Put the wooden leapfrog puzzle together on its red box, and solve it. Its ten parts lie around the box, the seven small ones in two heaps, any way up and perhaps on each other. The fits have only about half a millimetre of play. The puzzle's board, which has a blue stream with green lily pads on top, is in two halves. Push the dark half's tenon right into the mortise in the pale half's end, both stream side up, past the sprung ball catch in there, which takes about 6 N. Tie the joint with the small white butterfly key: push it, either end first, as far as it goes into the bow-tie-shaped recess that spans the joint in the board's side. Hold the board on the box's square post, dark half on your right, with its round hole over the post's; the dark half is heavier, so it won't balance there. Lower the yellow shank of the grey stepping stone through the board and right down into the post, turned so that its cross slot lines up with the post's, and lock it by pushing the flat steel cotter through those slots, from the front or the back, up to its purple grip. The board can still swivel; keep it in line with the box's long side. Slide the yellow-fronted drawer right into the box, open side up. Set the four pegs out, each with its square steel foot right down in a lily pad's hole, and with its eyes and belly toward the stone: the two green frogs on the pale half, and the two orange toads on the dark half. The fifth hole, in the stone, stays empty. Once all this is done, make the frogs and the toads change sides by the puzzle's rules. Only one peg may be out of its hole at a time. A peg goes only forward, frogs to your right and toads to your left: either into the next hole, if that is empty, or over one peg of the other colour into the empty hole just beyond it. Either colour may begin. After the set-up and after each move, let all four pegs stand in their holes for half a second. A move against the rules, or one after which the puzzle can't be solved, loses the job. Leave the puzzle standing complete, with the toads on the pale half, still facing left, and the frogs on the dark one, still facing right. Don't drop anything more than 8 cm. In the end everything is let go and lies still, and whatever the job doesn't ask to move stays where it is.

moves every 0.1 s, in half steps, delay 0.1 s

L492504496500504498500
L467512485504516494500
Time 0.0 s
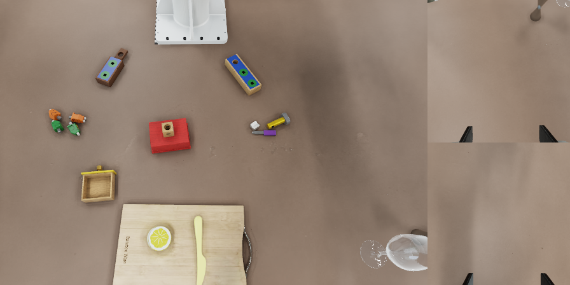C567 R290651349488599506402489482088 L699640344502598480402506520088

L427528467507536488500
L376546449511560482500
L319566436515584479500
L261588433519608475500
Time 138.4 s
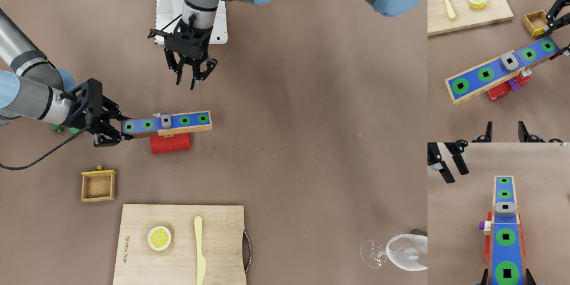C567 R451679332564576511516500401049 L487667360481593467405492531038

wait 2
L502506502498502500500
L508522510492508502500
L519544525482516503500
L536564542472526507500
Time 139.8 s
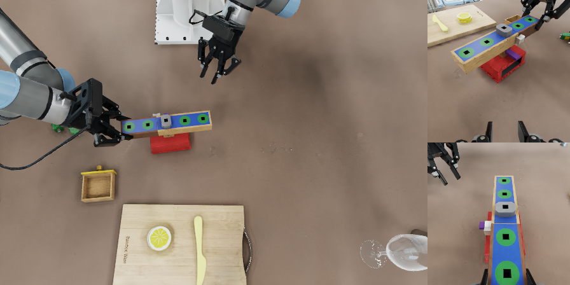C567 R451679332564576511516500401049 L503681376463576446417499555038

L517502513494502502500
L508500506
L504500502
hold
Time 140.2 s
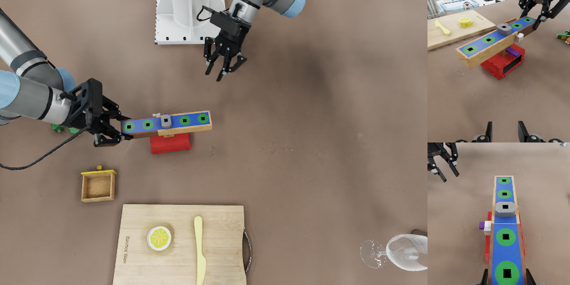C567 R451679332564576511516500401049 L506681378461573444417500556038

hold
hold
hold
R498500500500500500518
R498500500500500500518
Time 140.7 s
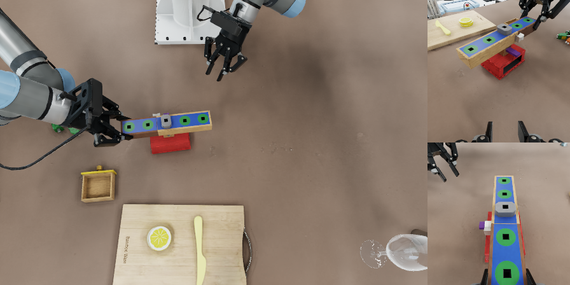C567 R451679332564576511516500401049 L506681378461573443417500556038

R500500500500500500518
R500500500500500500518
R500500500500500500518
R500502502
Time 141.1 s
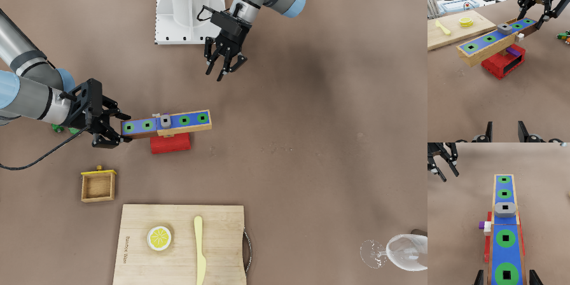C567 R451679332564576511516500401065 L506681378461573443417500556038

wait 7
R500464500
R500430500
R500396498
R498374496
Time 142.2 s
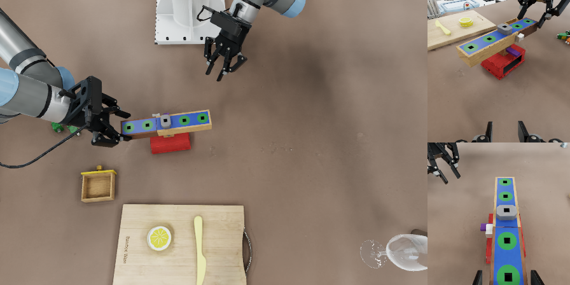C567 R451675332564576511516500401067 L506681378461573444417500556038

R498396498
R498426498
R498456498
R498478498
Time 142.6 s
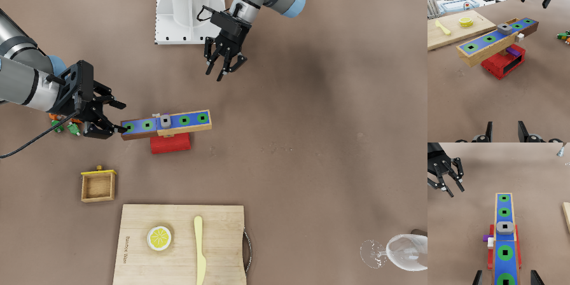C567 R451663332564576511516500401067 L506681378461573444417500556038

R498488498
R498494498
R498496498
hold
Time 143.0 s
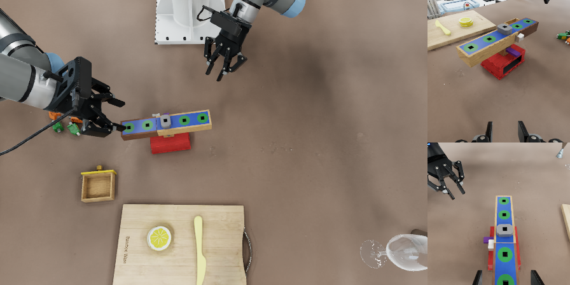C567 R451662332564576511516500401067 L506681378461573444417500556038

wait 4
R496506498500504502500
R484512489506520506500
R469524479509540512500
R449534470517564519500
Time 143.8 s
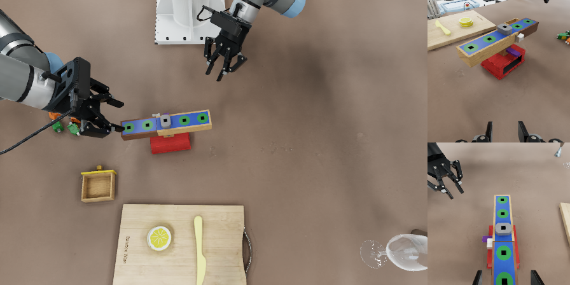C567 R450662331563577509513501401067 L506681378461573444417500556038

R430542461521586523500
R410546456521600527500
R398544455521608527500
R392538459517606525500
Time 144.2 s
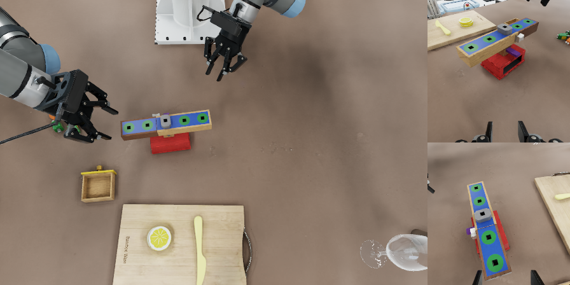C567 R443667326557582496481508402067 L506681378461573444417500556038

R399530468513594519500
R419520476509572514500
R445512486506548508500
R468506493502528504500
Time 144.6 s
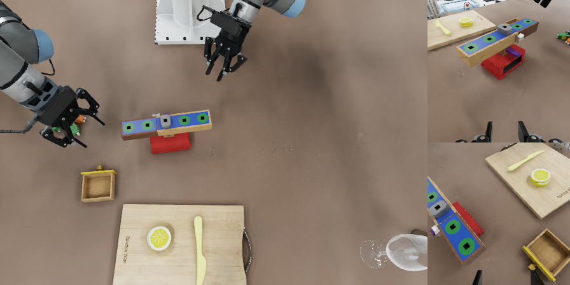C567 R429671322543588480441511420067 L506681378461573444417500556038

R484504497502514502500
R494502500500506502500
hold
hold
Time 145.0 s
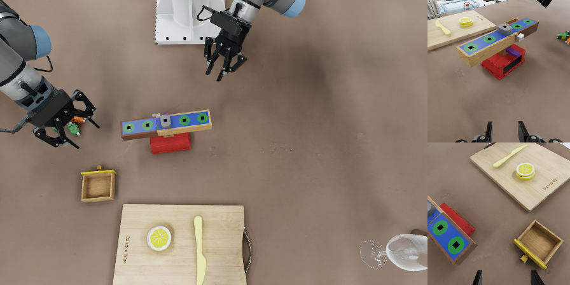C567 R427671321541588478437510423067 L506681378461573444417500556038

hold
hold
R502506498500506500500
R502518490502520502500
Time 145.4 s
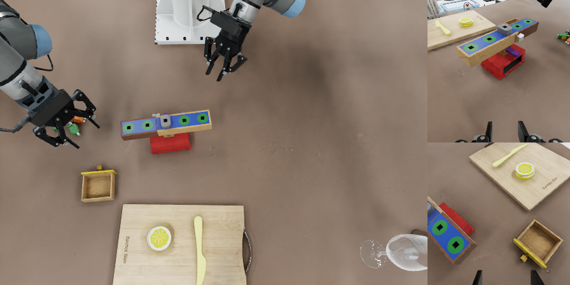C567 R427671321541588478436510423067 L506681378461573444417500556038

R501534478502540506500
R501552466500562510500
R500564458497582512500
R496570456493594512500
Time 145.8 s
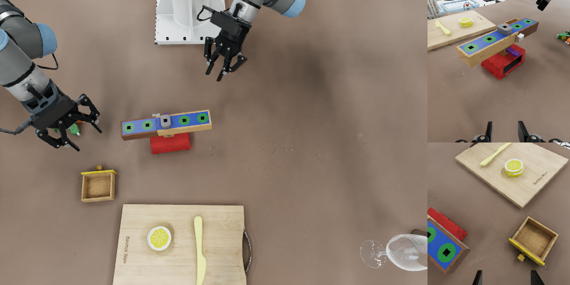C567 R428676319533590471423508437067 L506681378461573444417500556038

R494568458488598509500
R492560464484594507500
R491546472482580505500
R493532480484562503500
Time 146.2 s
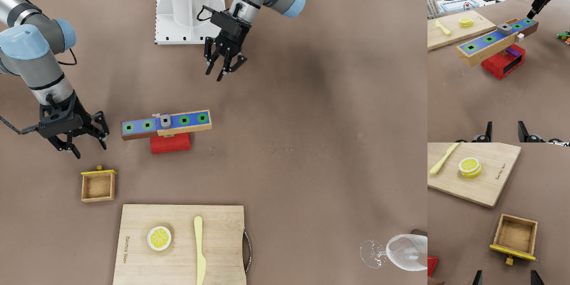C567 R427683314517589458405503467067 L506681378461573444417500556038

R495520488488540503500
R498512492492524502500
R498506496496512502500
R500504496
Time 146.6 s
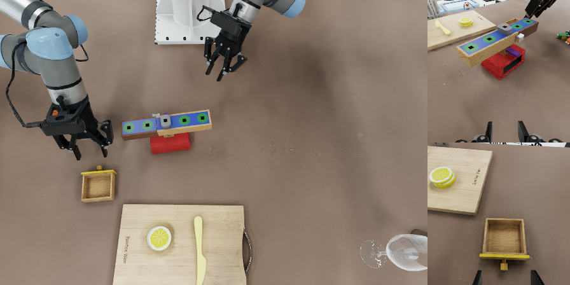C567 R426686312506587451401500487067 L506681378461573444417500556038

hold
hold
hold
hold
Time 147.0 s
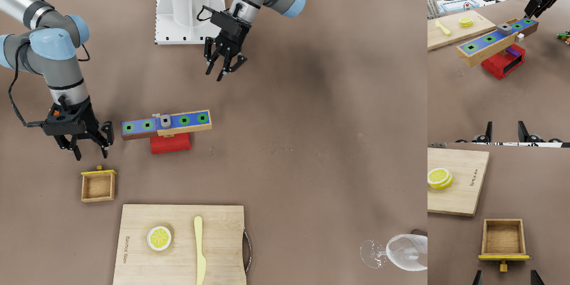C567 R426686312505587450401500489067 L506681378461573444417500556038

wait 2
R500510500500500500461
R502518500500500500461
R502526500500500498461
R504530500
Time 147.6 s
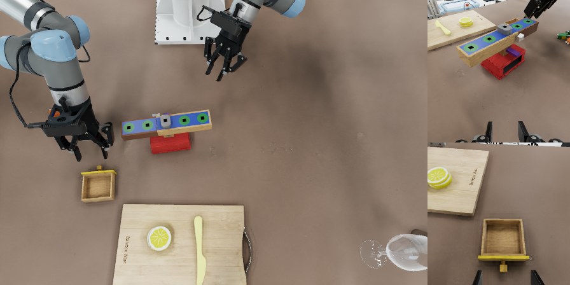C567 R426687312505587451401500489062 L506681378461573444417500556038

R502530500500500498471
R502528498500500500486
R502526498
R502524496
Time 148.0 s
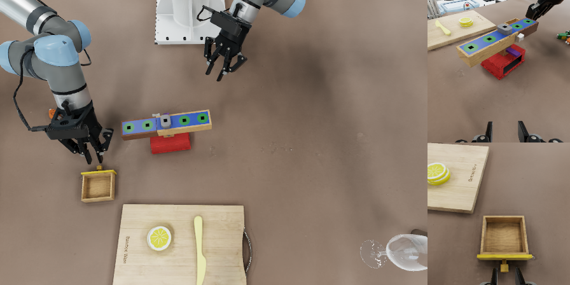C567 R426691312505587451401500489027 L506681378461573444417500556038

R502518496
R502516496
R502516496
R502514496
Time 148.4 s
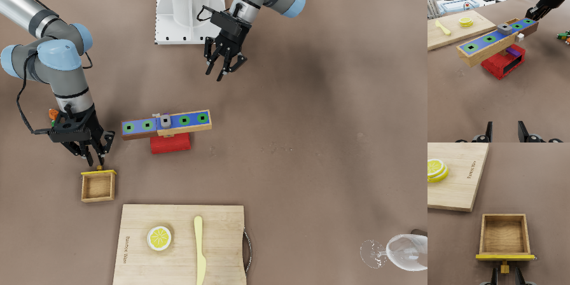C567 R426693311505587451401500489027 L506681378461573444417500556038

R502512496
R502510496
R502510496
R502510496
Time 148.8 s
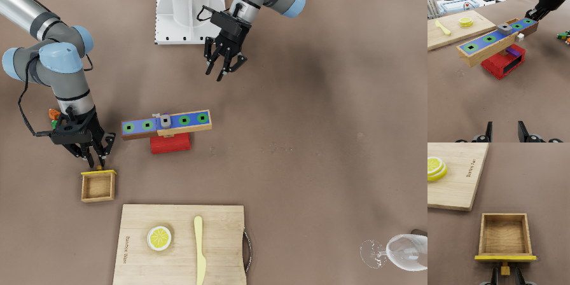C567 R427695311505587451401500489027 L506681378461573444417500556038

R502510496
R502508496
R502508496
R502508498
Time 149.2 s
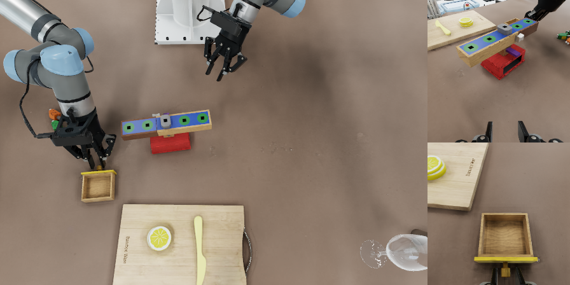C567 R427696310505587451401500489027 L506681378461573444417500556038

R502506498
R500506498
R500506496
R500506496
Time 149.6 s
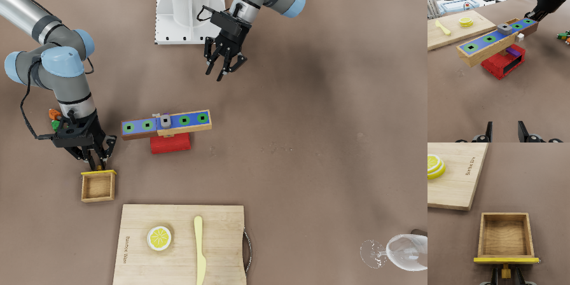C567 R427697310505587451401500489027 L506681378461573444417500556038

R502508496
R502508496
R502506496
R500506498
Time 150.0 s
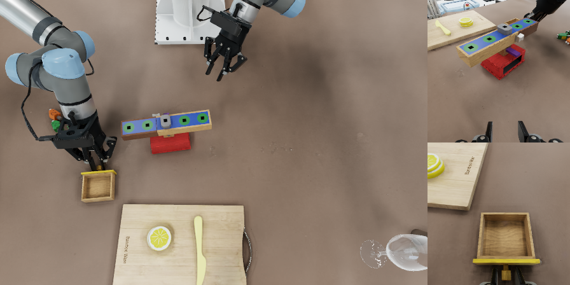C567 R427698309505587451401500489027 L506681378461573444417500556038

hold
hold
hold
hold
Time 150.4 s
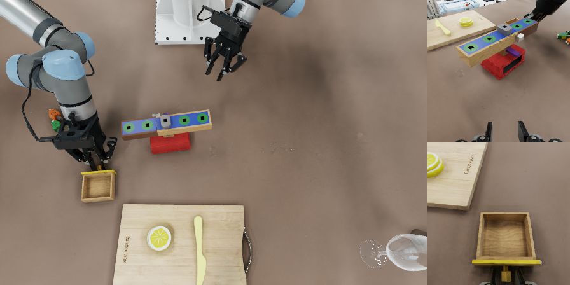C567 R427699309505587451401500489027 L506681378461573444417500556038

hold
R502500500500500500473
R502500500500500500473
R500500500500500500473
hold
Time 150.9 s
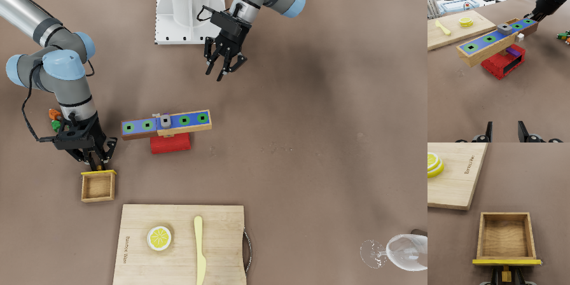C567 R427699309505587451401500489023 L506681378461573444417500556038

R500500500500500500483
R500500500500500500488
R500500500500500500488
R500500500500500500488
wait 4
R500460500
R500420500
R500380500
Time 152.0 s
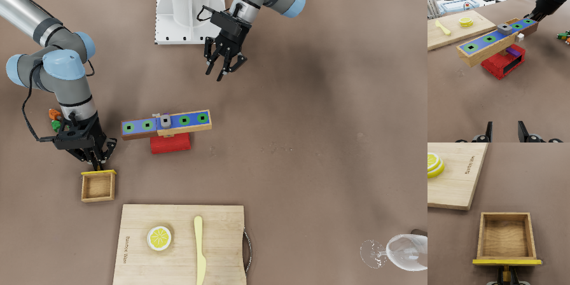C567 R427697309505587451401500489013 L506681378461573444417500556038

R496356498
R496382498
R496416500
R496452500
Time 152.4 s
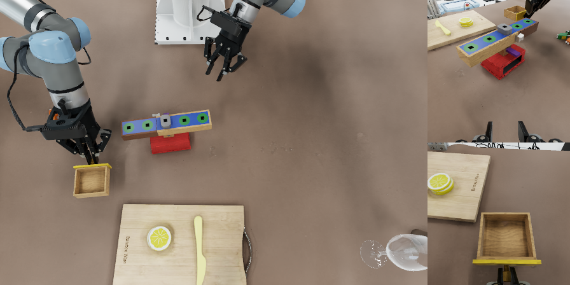C567 R427682309505587451401500489013 L506681378461573444417500556038

R498474500
R498488500
R498494500
R498496498
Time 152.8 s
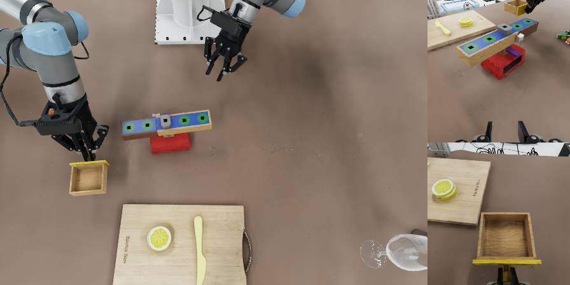C567 R427679309505587451401500489013 L506681378461573444417500556038

hold
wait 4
R501510520
R503526574
R505542650502500502490
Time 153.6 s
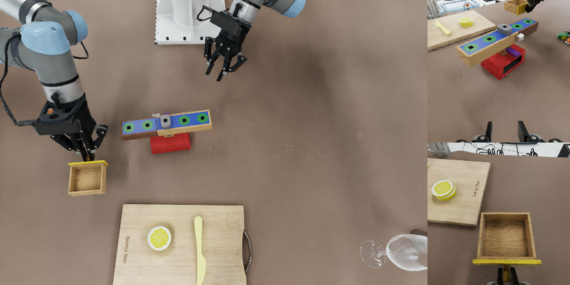C567 R427679310505587451401500489013 L506681378461573444417500556038

R504548728
R501540700
R496528738502500504490
R487510754500498502490
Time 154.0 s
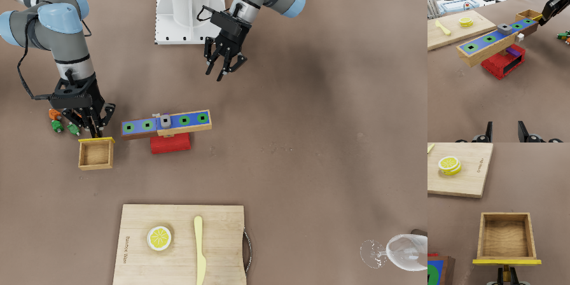C567 R427685334504587451401499489013 L506681378461573444417500556038

R489502706
R483486709
R482472687498496500490
R483470655
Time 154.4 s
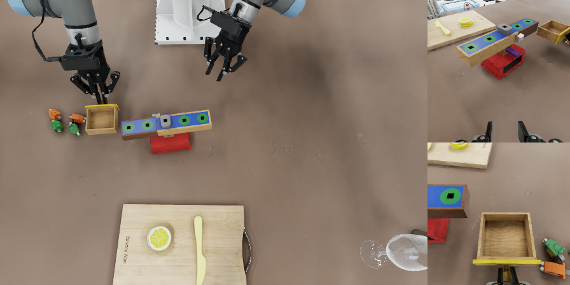C567 R426685357504587451401498489013 L506681378461573444417500556038

R487474610
R491482566
R494490536
R497494518
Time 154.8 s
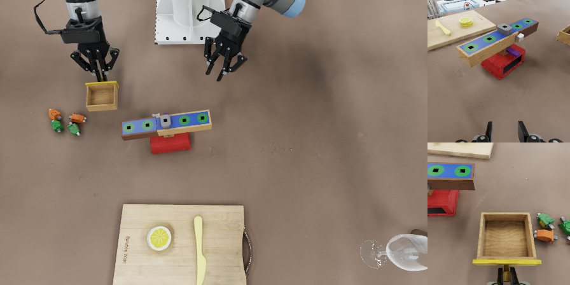C567 R424682372505587451401498487013 L506681378461573444417500556038

R500498508
R500498504
hold
hold
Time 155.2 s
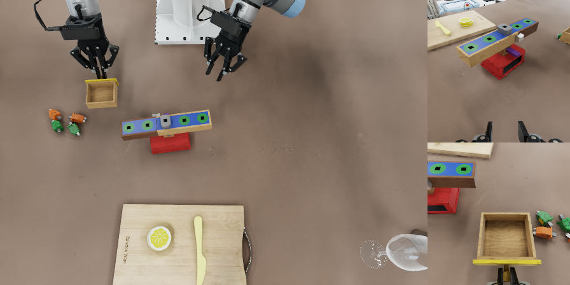C567 R424682374505587451401498487013 L506681378461573444417500556038

hold
R518512499
R564536493500498498490
R631566488
R699588483500494498490
R749592481500494498490
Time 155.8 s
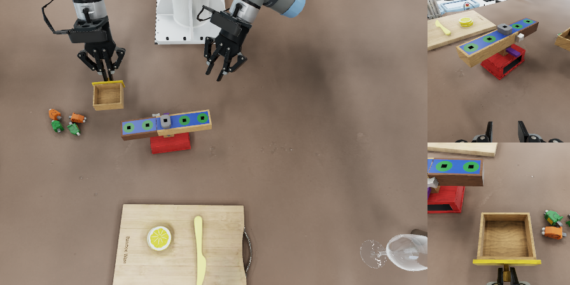C567 R431685373505587451401499487013 L506681378461573444417500556038

R707570485
R705552487
R665534489500496498490
R618522493
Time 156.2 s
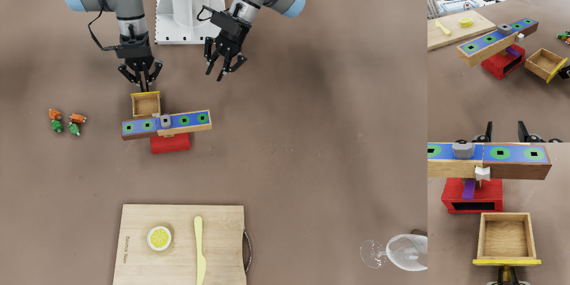C567 R457695371507587451401500485013 L506681378461573444417500556038

R576512495
R542506498
R522504499
R510502498
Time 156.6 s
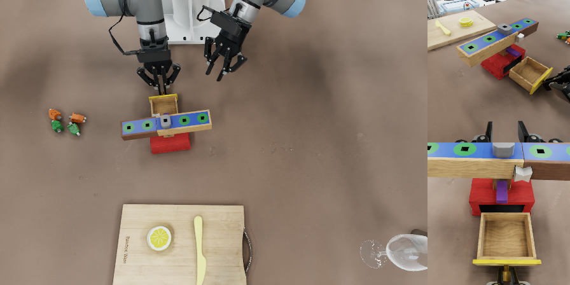C567 R468696371508587451401500484013 L506681378461573444417500556038

R506502500
hold
hold
hold
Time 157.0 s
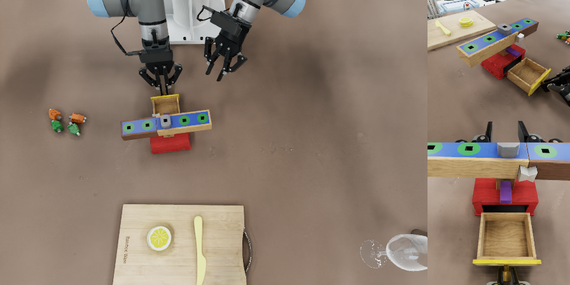C567 R469697371508587451401500484013 L506681378461573444417500556038

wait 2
R498500498
R500500496
R500500494
R500498492
R500498490
R502498490
R502498490
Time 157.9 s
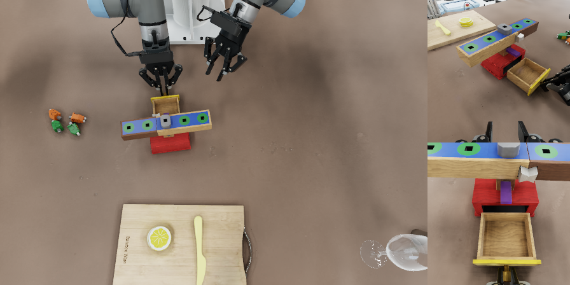C567 R469697370508587451401500484013 L506681378461573444417500556038

R502498490
R502498490
R502498490
R502500492
